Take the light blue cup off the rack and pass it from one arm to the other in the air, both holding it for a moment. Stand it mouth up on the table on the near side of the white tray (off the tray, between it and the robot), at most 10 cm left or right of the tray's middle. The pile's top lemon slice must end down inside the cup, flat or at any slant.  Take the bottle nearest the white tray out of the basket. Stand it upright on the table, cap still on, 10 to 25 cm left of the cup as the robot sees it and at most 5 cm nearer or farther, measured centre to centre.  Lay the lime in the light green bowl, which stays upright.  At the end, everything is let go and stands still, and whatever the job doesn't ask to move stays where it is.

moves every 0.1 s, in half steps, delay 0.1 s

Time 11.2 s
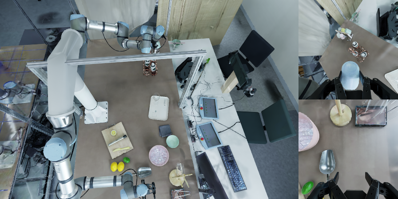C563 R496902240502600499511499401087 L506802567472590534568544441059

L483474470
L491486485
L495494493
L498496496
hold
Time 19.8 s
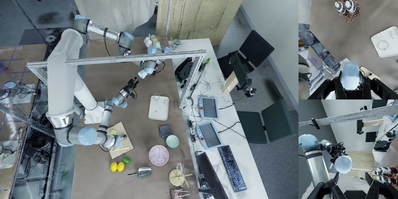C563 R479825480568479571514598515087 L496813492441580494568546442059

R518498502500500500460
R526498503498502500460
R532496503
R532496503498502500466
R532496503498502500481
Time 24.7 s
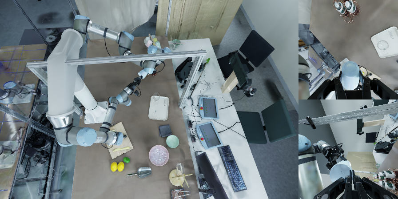C563 R489824486569480570514598514004 L496813492441580494568545442061

L500500500500500500524
L500500500500500500509
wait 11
R500502504498500500496
R501512510492498499496
R502528520482496500496
R505550531470494503496
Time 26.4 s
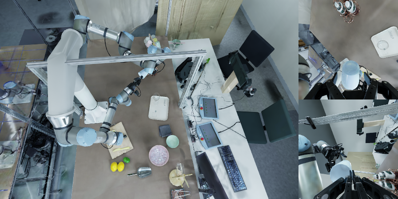C563 R490824486569481570514598513004 L496813492441580494568545442088

R508574537457492504496
R514600542447488507496
R516628540437486512496
R517656534428484515496
R518680520420484520496
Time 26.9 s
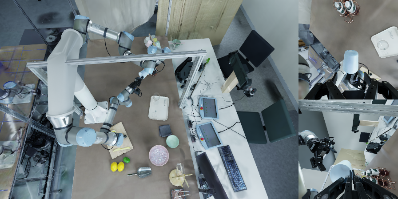C563 R490836492565499576511599492004 L496813492441580494568545442088

R516702500415484528496
R513718475410486533496
R507728446410486539496
R500730418409490545496
R493726391411492551496
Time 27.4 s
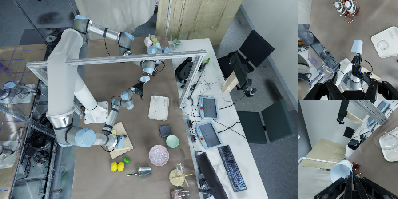C563 R492867492555542572500587450004 L496813492441580494568545442088

R483714366414496556496
R473698347418500558496
R464676334424504561496
R457652329430508559496
R450628330436510558496
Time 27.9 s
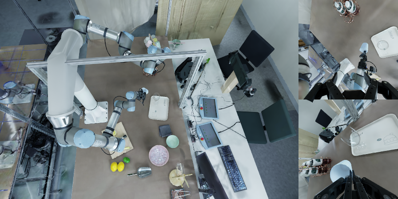C563 R489899473536582545481554418003 L496813492441580494568545442088

R447602340444512555496
R448580354453514550496
R452558375460514542496
R460542400468514535496
R471526427477510526496
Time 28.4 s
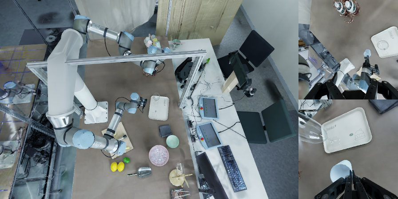C563 R481914450512598518466521408003 L496813492441580494568545442088

R483516452486508517496
R491508471493504509496
R498502484496502504496
R501500492
R502500496
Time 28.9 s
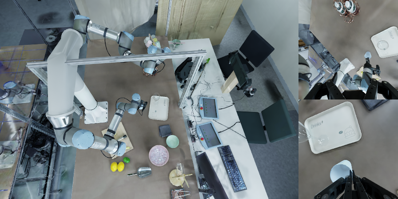C563 R478917443504599510461511408004 L496813492441580494568545442088

R502498496
hold
hold
hold
hold
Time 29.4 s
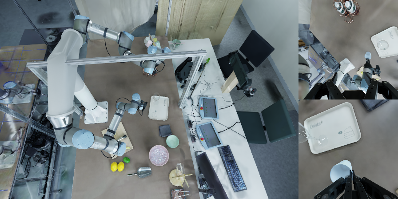C563 R478917442504599509461510408004 L496813492441580494568545442088

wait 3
R500514504
R499524506
R499526506
R497528506
R497524506
R497518506
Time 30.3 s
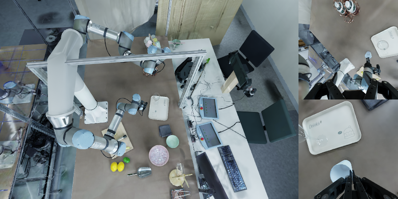C563 R478919442505599509461510408004 L496813492441580494568545442088

R498514504
R498510504500500500518
R496506504500500500518
R496504504500500502518
R496502504500500502518
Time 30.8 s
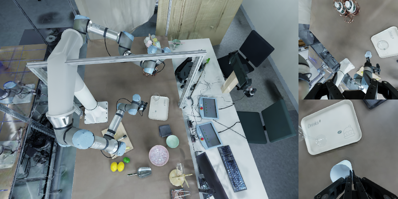C563 R479921443505599509461510408008 L496813492441580494568545442088

R496502504500500502508
R498502504
hold
hold
hold
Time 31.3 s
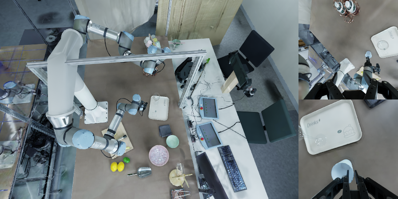C563 R478921443504599509461510409022 L496813492441580494568545442088

hold
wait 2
R500486500500500498540
R500474500500500498540
R500464500500500498540
R500456498500500500540
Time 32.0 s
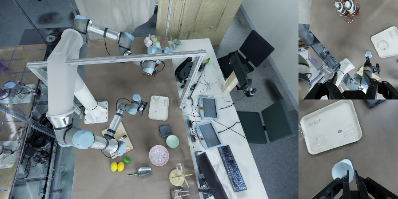C563 R478920443504599509461510408028 L496813492441580494568545442088

R502452498500500500537
R504448496500500500522
R504446498502500500509
R504448500502500500509
R502460500
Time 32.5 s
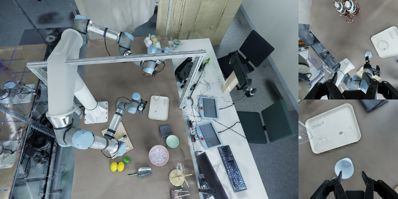C563 R478914443504600509461510408070 L496813492441580494568545442088

R502472500
R502482500
R502488500
R504492500
R504494498
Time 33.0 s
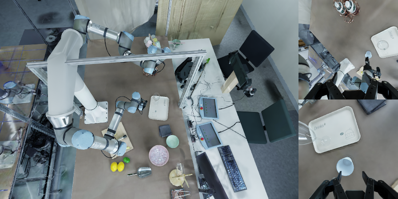C563 R478910443504599510461510408071 L496813492441580494568545442088

R502498498
hold
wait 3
R489512491
R457532468498502500500
R410562433496504502500
